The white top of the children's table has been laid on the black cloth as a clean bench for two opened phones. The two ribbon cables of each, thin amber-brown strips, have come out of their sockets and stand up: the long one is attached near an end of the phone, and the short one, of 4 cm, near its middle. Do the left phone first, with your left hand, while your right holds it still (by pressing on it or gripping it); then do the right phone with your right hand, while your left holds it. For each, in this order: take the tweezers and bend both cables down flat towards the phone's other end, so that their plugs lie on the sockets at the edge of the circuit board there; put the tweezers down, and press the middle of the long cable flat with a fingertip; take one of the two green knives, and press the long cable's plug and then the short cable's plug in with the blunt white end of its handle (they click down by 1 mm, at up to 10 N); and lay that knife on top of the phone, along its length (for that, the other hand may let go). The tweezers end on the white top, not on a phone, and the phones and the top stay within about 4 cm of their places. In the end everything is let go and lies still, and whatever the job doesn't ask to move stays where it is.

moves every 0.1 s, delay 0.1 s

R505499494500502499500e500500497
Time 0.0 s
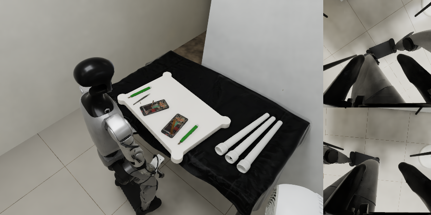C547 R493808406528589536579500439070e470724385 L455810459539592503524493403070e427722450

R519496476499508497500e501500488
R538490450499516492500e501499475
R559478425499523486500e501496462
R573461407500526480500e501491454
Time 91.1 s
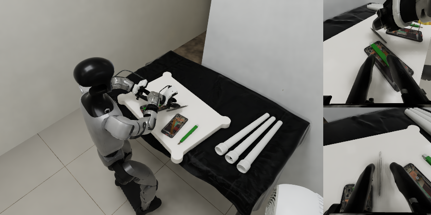C547 R522734473575559530537499407031e482707414 L489733481586547478475499403023e406705476

R503498503500502498500
R503498503
R503498504500502498500
R503498503
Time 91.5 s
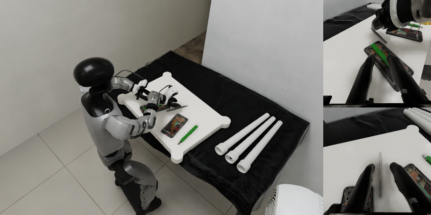C547 R523735474576559528535499406031e482706415 L489733481586547478475499403023e406705476

R502498503
R502497503500501498500
R501496503
R500496503
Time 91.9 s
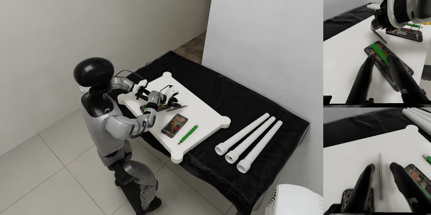C547 R523735474576559526533499406031e481705416 L489733481586547478475499403023e406705476

R500496502
R500496502
R500497502
R500498501
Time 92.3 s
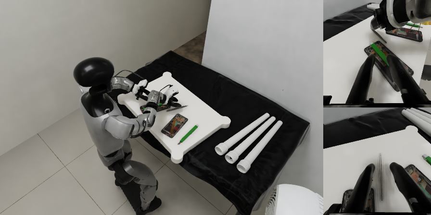C547 R523734474577558527533499406031e481704417 L489733481586547478475499403023e406705476

hold
hold
hold
hold
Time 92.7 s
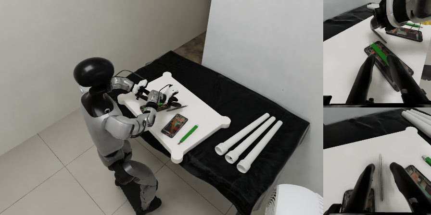C547 R523734475577558527533499406031e481704417 L489733481586547478475499403023e406705476

R500502501
R500503501
R501508500500499500500
R501510500
R501509500
R501510499499499501500
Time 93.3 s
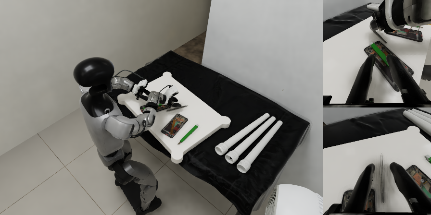C547 R524736475577557528535499406031e481704417 L489733481586547478475499403023e406705476

R501510499
R501510500
R502508499
R501507499
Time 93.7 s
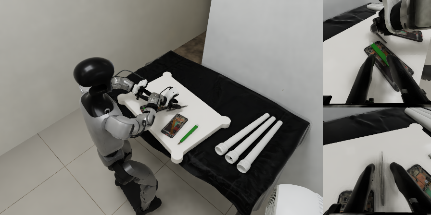C547 R524739475576558528536499407031e480704418 L489733481586547478475499403023e406705476

R501506499
R500507500
R500507500500499500500
R501506500
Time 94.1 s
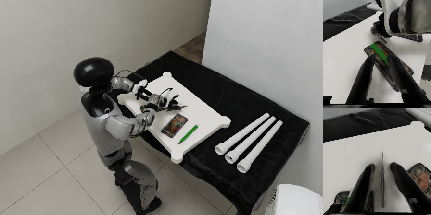C547 R524741475576558529536499407031e480704418 L489733481586547478475499403023e406705476

R501505500
R501507498
R500506499
R500505500
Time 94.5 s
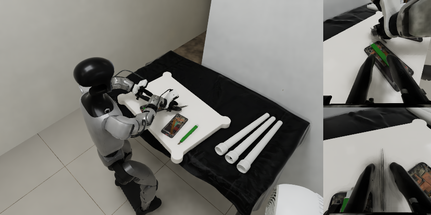C547 R524743475576558529536500407031e479704418 L489733481586547478475499403023e406705476

R500505500
R500505499
R501504499
R500504500
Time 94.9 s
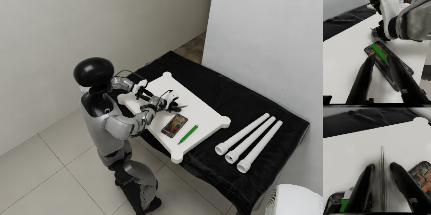C547 R524744475576558529536500407031e479704419 L489733481586547478475499403023e406705476

R500506499
R500506499
R500506498
R500506498
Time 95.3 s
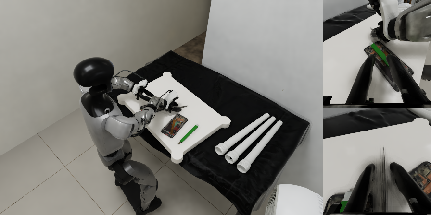C547 R524745476577557530537500407031e478703420 L489733481586547478475499403023e406705476

R499506497
R499506497
R499506497
R499506497
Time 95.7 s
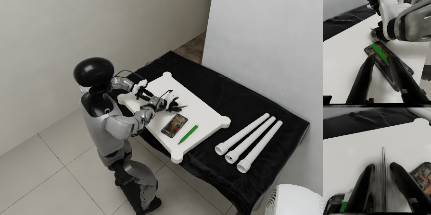C547 R524745476577557530537500407031e478702421 L489733481586547478475499403023e406705476

R499506497
R499505497
R499505497
R498505497
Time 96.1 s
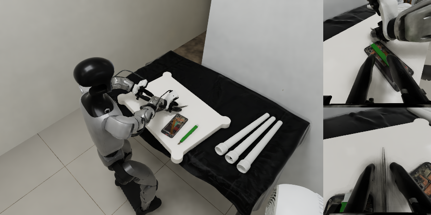C547 R524745476577557530537500407031e478702421 L489733481586547478475499403023e406705476

R499505497
R498504498
R499504497
R499504497
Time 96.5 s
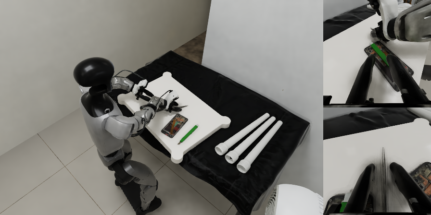C547 R524745476577557530536500407031e478702421 L489733481586547478475499403023e406705476

R498504498
R499504498
R499504498
R499504497
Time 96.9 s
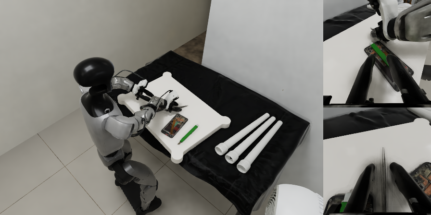C547 R524745476577557530537500407031e478702420 L489733481586547478475499403023e406705476

R499504497
R499504498
R499504498
R499504497
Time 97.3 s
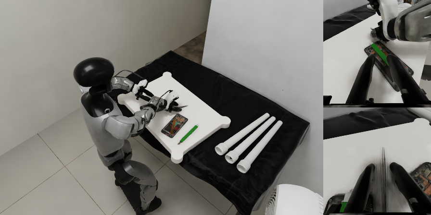C547 R524745476577557530537500407031e478702420 L489733481586547478475499403023e406705476

R499504497499500501469
R499504498499500501469
R497504501499499501482
R495504502
